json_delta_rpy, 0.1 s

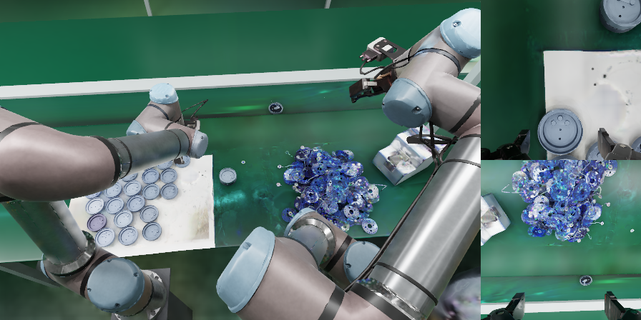R 377 -357 410, 46 4 -88, -1 100 4, 88. L 483 200 52, -1 0 -100, -100 1 1, 78. Camera -156 14 945, 56 -3 -83, -6 -100 0

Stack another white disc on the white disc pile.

{"left": {"grip": 0.88}}
